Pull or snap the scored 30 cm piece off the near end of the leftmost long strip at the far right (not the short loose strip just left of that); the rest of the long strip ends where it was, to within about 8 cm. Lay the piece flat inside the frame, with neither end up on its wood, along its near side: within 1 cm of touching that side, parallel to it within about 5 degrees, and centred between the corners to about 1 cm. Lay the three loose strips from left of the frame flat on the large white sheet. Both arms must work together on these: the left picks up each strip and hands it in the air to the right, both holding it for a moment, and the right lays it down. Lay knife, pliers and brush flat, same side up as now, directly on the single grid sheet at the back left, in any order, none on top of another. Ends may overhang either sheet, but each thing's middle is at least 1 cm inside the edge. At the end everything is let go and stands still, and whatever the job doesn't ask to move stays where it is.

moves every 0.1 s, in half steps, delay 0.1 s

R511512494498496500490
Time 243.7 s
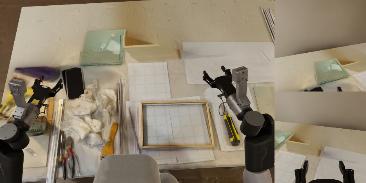C564 R577701370473526593596501528071e609736249 L415700363524526593597500475071e384730237

R525524490496492501490
R538536486494494499493
R542542482494494499500e518470445
R543548473492498497500e511476438
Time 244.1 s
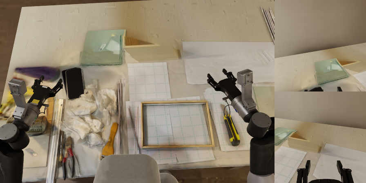C564 R581704368468527591594502533061e610734243 L415700363524526593597500475071e384730237

R545560465489502496500
R536548468492502497500
R535546462490506498500
R536544456489508496500
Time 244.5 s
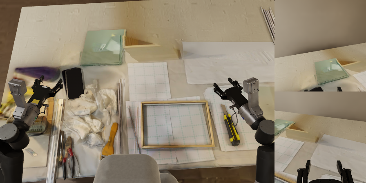C564 R589714362469533589595501532061e610732232 L415700363524526593597500475071e384730237

R535548450490508498500
R522530469494506499500
R519530467490506498500e494484460
R526536456487506496500e495476452
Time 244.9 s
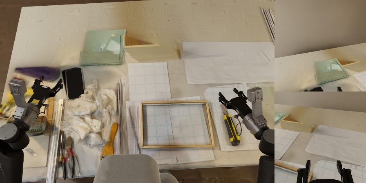C564 R595721354474539588596501528061e606732224 L415700363524526593597500475071e384730237

R535546448483506496500
R532546445481506497500
R532544445479506495500
R525538452481506495500
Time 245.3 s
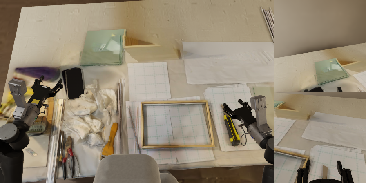C564 R601729344479549584597502524061e605728215 L415700363524526593597500475071e384730237

R522534456481506495500
R516530459481504497500e506458471
R515524463483504496500e510452472
R510520474485502494500
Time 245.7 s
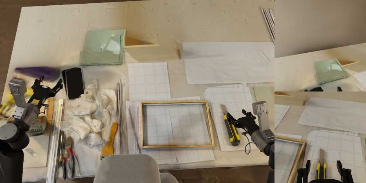C564 R606735335483560578598502520061e604723209 L415700363524526593597500475071e384730237

R505516479487502496500
R501512482489504496500
R502510484489504496500e508468489
R500508486492502497500e510460486
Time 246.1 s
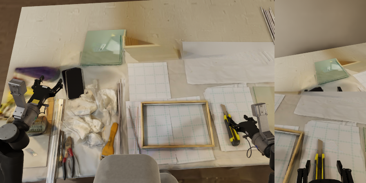C564 R607738331487567573599501517061e605718207 L415700363524526593597500475071e384730237

R502512486492500497500
R500510488492500497500
R500508488492502497500
R499506490493502497500e507464491
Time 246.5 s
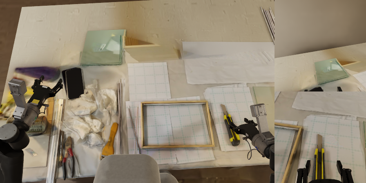C564 R608740328489572569599500515061e606713205 L415700363524526593597500475071e384730237

R499502494e506464489
R501506494
hold
hold
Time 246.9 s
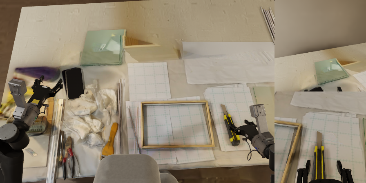C564 R608741327490573567599500514061e607709204 L415700363524526593597500475071e384730237

hold
R494522501
R492540501
R493544497
R497526496
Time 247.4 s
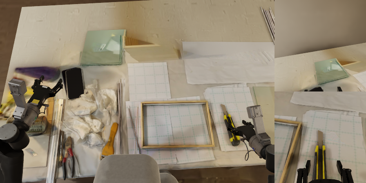C564 R607745327490573568599499515061e606709203 L415700363524526593597500475071e384730237

R497522496500502500500
R498522498
R495522497e499494496
R498518498498502500500e499494496
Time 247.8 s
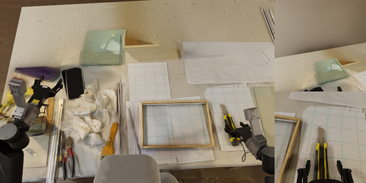C564 R606750327491573568599499514061e606709202 L415700363524526593597500475071e384730237

R497518496
R496516499
R496514501
R498514500
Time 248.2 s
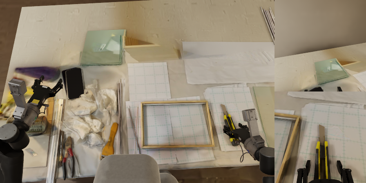C564 R606753327491573567599500513061e606709202 L415700363524526593597500475071e384730237

R500510500
R502504500
R504502499
R504502499
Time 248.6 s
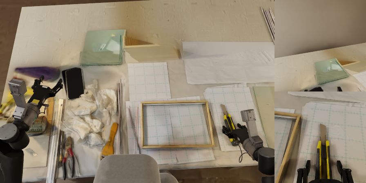C564 R605754327491574567599500514061e606709202 L415700363524526593597500475071e384730237

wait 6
R500500500500502500460
R500500500500502500460
R496498499500500502460
R498498498500498502463
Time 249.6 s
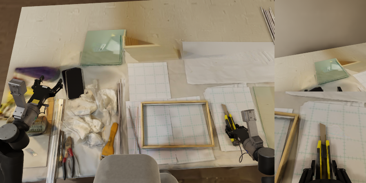C564 R606755327492574567599499512038e605709202 L415700363524526593597500475071e384730237

R498498500500498502463
R500500500502500500463
R498450500
R498404500
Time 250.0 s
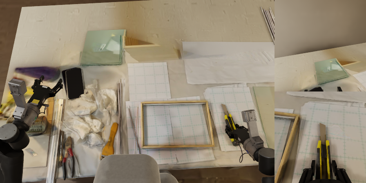C564 R606753327491574567599501513038e605709202 L415700363524526593597500475071e384730237

R499422506
R497470508
R494496501
R494498501
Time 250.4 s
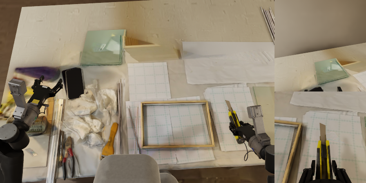C564 R606743327491573568599500513038e606709203 L415700363524526593597500475071e384730237

R494498501
R496498501
R496498501
R496498501
R496498501
R496498501
R496498501
R496498501
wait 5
R489492520512502510490 L507510503499510508480
R480484539523504521490 L515518506500522514480
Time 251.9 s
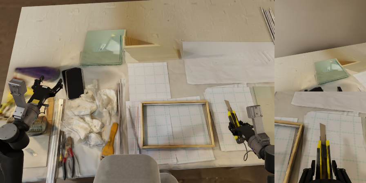C564 R605742328490572569599501513038e606710203 L416700363525526593596502473067e384729237

R480484545528506526490 L511526506499524518487
R480484545528508528490e486528498 L509528505499524518500
R478484546528506528490e488528502 L511528504499526518500
R476488544526504526490 L510528502497526519500
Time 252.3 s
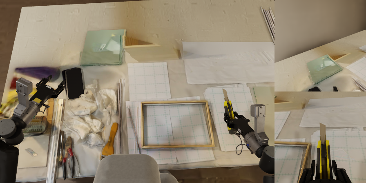C564 R600738337481554582598516512038e604717204 L419704363539530587589514456052e380721235

R469484549522500529490 L512528500497526519500
R461482552521496529490 L512526500499528518500
R473486538515498518490 L506522501498518512500
R471488539511496519490 L504520499498516512500
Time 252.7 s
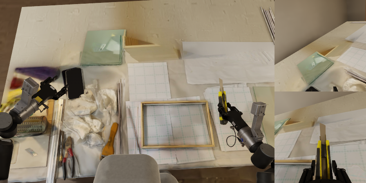C564 R593734347472536589593533516038e604723208 L423708363551536578576524440052e376712236

R463484548513492522490 L509518495500524516500
R466488543513494518490 L505516495500520514500
R462488542509490517490 L503516495500516512500
R455488549505488519490 L507518493500520512500
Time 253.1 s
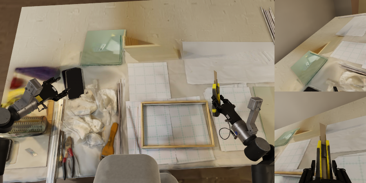C564 R586731355464524590587544524038e606726215 L425711362558540571564531430052e374706237

R451484554507486519490 L505518493498520512500
R472492532505492509490 L500512498497510508500
R470496533501490506490 L503508495499514510500
R456496543498486510490 L508512489502524514500
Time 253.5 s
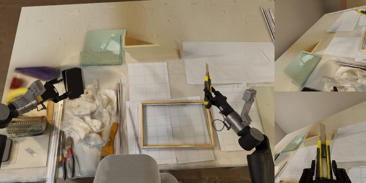C564 R577729364454517587580552532038e611727225 L426714361563545563552535422052e372699240

R459494538497486508490 L503512492500520514500
R463496536497488505490 L504514489498522514500
R457498541496486503490e518490564 L508516483501530518500
R457500541496486501490 L505522479499532522500
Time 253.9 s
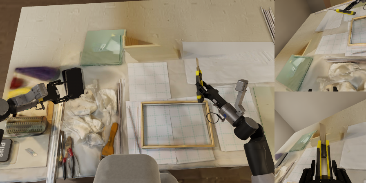C564 R568729371445516582573557538038e615725236 L428715358569551551534540415052e372688243

R461500538494488501490 L505524477497530523500
R465502534493490497490 L502522475499530520500
R466502533493490495490 L502520473499532520500
R470502531493492495490 L502520473499532520500
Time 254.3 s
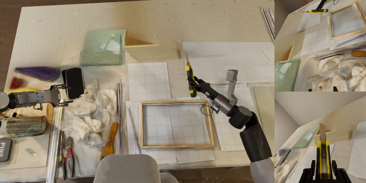C564 R560730378438521576570559541038e618722248 L430719352571562535506544410052e373676249

R474504530495494493490 L504518471499532520500
R474504528495494493490 L502520469499532522500
R474504528493494491490 L499518468499532522500
R470508531492494487490 L499518466499532520500
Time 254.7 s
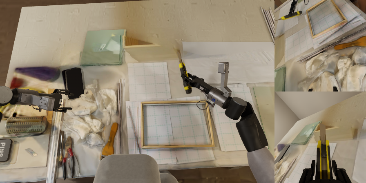C564 R554733383436529571571557541038e617721258 L430723346567572518478542412052e375668254

R466508533493494483490 L499518466501532520500
R463510534491494481490 L499518464501532520500
R463510536491494479490 L498518460499534520500
R463512536492494473490 L498520458499534520500
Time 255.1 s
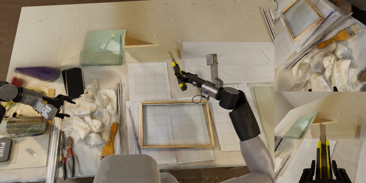C564 R548737389438543565577550540038e613724270 L430727338558581503452537421052e377664257

R463514536493496467490 L498522458499532520500
R464510532497496464490 L497522454499534520500
R466506527499494464490 L497522452501534520500e512474502
R471502522501494464490e482466555 L495522452501534518500e512474498
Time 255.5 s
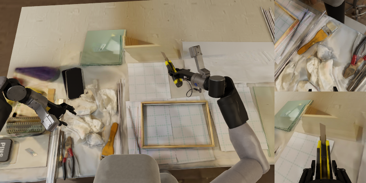C564 R542742395450561561586531540038e607723283 L429731329544589491429528435052e379661259

R473500520503492465490e487458550 L490522449501534518500
R483494519505490463490 L488526447501534518500
R482492517507490463490 L490528447503534518500
R464498530505490479490 L490528445503534518500
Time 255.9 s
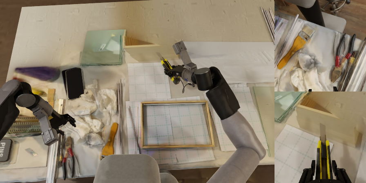C564 R539742398465572560589506545038e603717293 L426737319528594483413518455052e380658258

R454510541501490494490e476462542 L492524449502530514500e504486485
R465512536500494500490e487462532 L493518465501522508500e506482489
R487518522 L492514473501516508500
R492528511 L493512477501512506500
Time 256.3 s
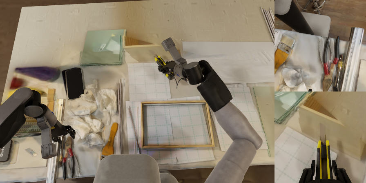C564 R532744404466573559587500550038e599712300 L424741310516597480404510473052e380656255

R493534505 L497510480501510504500
R492530503e502490502 L498508484503510504500e505486493
R494524503e503486504 L498508486503508504500e509482495
R503518506 L494504489501506504500
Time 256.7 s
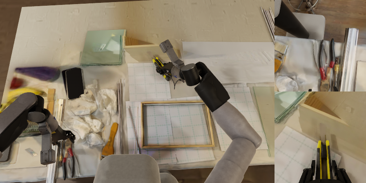C564 R530750405465573558586501551038e598712301 L423743307511597480402507480052e380656254

R503514506 L497504490
R499516504500498498490 L499504492500506502500
R494518503 L499506490500506502500
R494514503 L499506490500506502500
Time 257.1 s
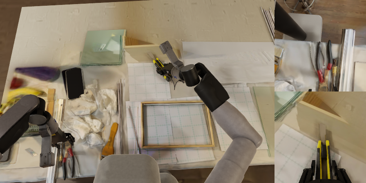C564 R530752406466574558586500551038e598711301 L423744305509598480402506483052e381655253

R496508503e502490502 L499502494e504490497
R498506500e504490501 Le506488499
R505500503
R505500503
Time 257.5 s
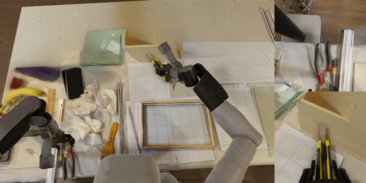C564 R529754406465574558586500551038e598710301 L422745304508598480401505485052e381654253

hold
hold
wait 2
R502500502500500500516 L505524493500494500493
R502500502500500500516 L508546487500488500493
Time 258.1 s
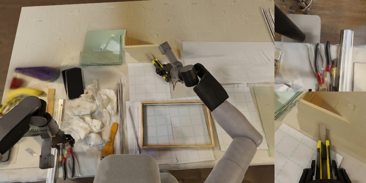C564 R530754406465574558586500551038e598710301 L422746304508598480401505484050e381655253

R503476495500500500514 L510546482498492498500
R505458491 L506532487
R505450491 L505524491
R501470494 L503514493
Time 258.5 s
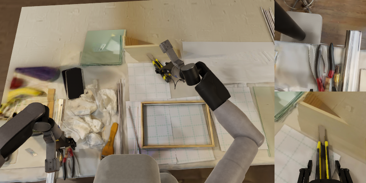C564 R531749405465574558586500551053e599708301 L423753302508598481402504480045e378659253

R501478496e510476499 L504508497
R501478494e512474498 L502508500e503494504
R506472497 L502508500e503494504
R501480496 L498506498
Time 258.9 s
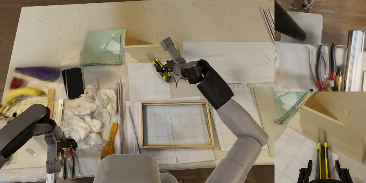C564 R531744404465574558586500551053e601705301 L424755302509598481402505480045e378660253

R499486494 L500506498
R501486496 L500506498
R501484496e510476497 L500506498
R499484496e510474497 L500506500
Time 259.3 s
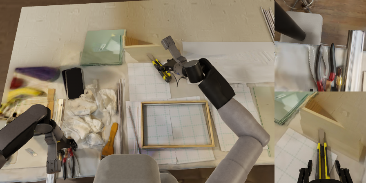C564 R532741404465574558586500551053e601703301 L424755302508598481402505481045e378660253

R504486497 L502504500
R500494498
hold
hold
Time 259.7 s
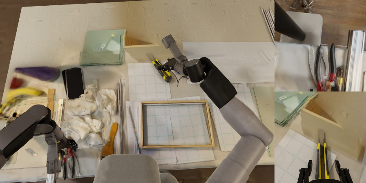C564 R532739403465573558586500551053e602700301 L424756302509598480402505480045e378660254

hold
L500502500500498500460
L500502500500498500460
L500500500500500500468
L500500500500500500468
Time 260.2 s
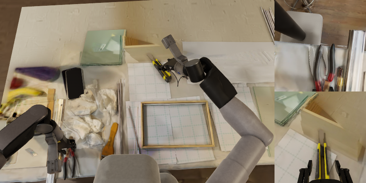C564 R532739403465573558586500551053e602700301 L424756302509598480402505480033e378659253

L500500498500500500468
L500452498
L500404500
L495430509
L491478509
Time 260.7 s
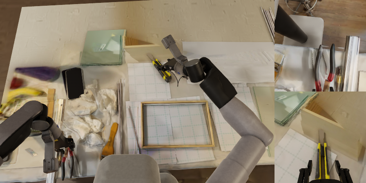C564 R532739403465574558586500551053e602700301 L425746301510597479402505480033e381654251

L496498501
hold
hold
hold
R526500486505502503461 L505494503503488493490
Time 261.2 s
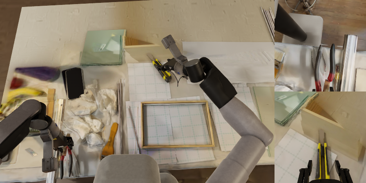C564 R532739403465574558586500551053e603700300 L424744301509598480402505480033e381653249

R553500474507502507461 L513490506506478485490
R559504477505502507473 L515492506506480485490
R559504475505504505492 L517492508506482485490
R562502467505504507500 L519490507508478485490
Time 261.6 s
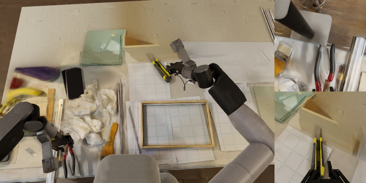C564 R540739399463570561586502551015e610700292 L426743302519597485406513468033e379656244

R558502471503504506500 L515490506506480487490
R560502471503504506500 L517488508506480485490
R561500465503502508500 L518488510506478483490
R566502466503504504500 L518490510506480485490
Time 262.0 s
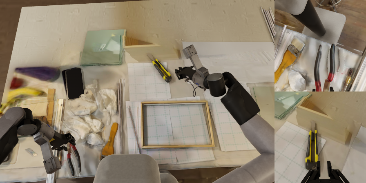C564 R550738393460566564587505550014e617699281 L429741304531595493414524455033e378658238

R564502466503506504500 L518490513504482485490
R563500460501504506500 L523488517503480481490
R563502460501504504500 L521488521504480483490e492524485
R563500462500506502500 L519488521504482483490e488530488
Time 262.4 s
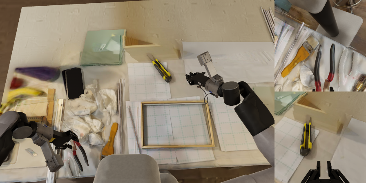C564 R562738385459563566587508548014e622695268 L433739307542591500425535444033e378660234

R565502458499506504500 L528486524503482479490
R563500460499506504500 L526488524501482482490
R565502458498506502500 L526488528501482482490
R562500456496504503500 L533486534499482480490e485540508
